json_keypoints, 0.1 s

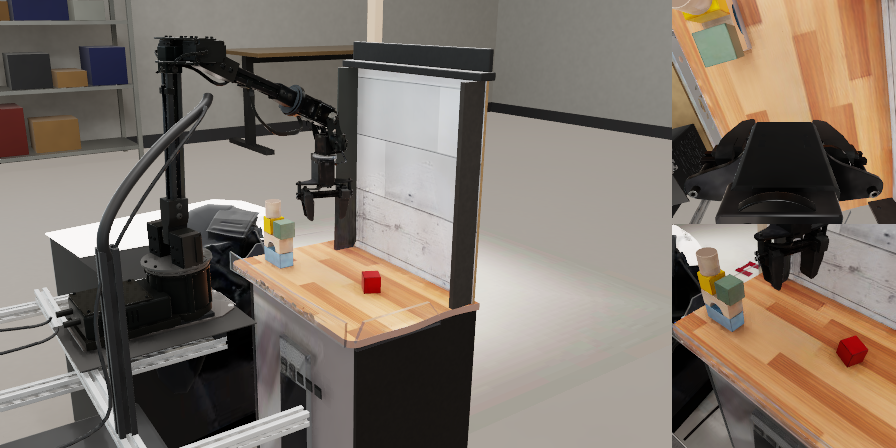R 284 34 120, -1 1 -100, 96 -29 -1, 49. Camera -335 -896 445, 54 79 -30, 82 -57 0
{"arm": {"points": [285.3, 33.5, 239.8, 251.3, 44.3, 120.2, 317.2, 24.6, 119.5]}}

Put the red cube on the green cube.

{"arm": {"points": [294.1, -0.2, 223.2, 259.8, 12.6, 103.8, 324.5, -11.7, 102.6]}}
